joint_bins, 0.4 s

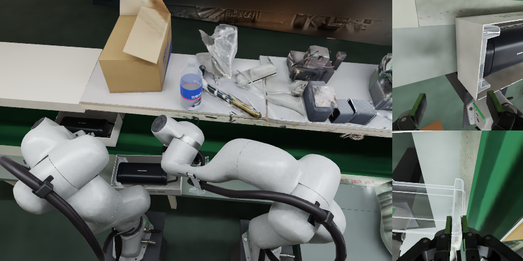R joints 19 -7 39 -129 -13 104 -29, 275 18 249, 9 -42 -90, 100 8 6, 18. L joints 30 -9 20 -151 -8 118 55, 227 510 135, -13 -43 -89, 6 -90 42, 91. Camera -182 6 1225, 52 4 -85, 9 -100 1

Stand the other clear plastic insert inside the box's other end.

155 200 133 193 76 75 163 1 128 128 128 128 128 128 128 255
